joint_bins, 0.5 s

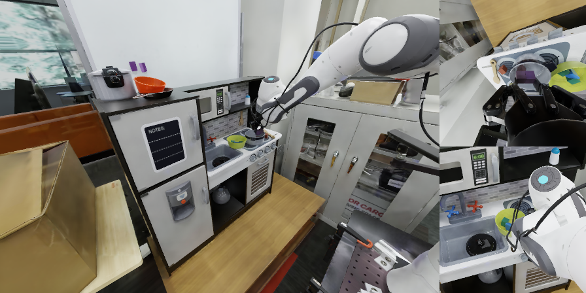R joints -31 38 11 -92 -33 152 19, 736 -308 93, 34 -31 -89, 35 92 -18, 48. Camera 204 456 479, 67 -56 -48, -66 -75 -5

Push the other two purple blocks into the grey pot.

132 134 123 129 125 135 133 22
